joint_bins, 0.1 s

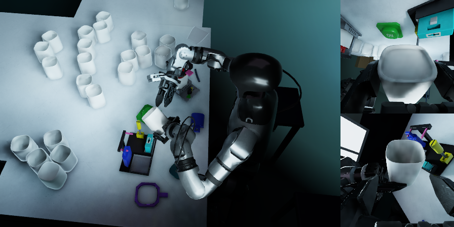R joints -73 -39 32 29 85 73 34, 316 8 194, 0 91 -41, 55 -34 -76, 80. L joints -36 52 -13 -33 68 -57 -55, 291 72 143, 65 -39 -65, 38 91 -16, 72. Camera 58 608 1090, 20 -53 -83, -94 -35 0

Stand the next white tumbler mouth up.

128 128 128 128 128 128 128 255 128 128 128 128 128 128 128 195
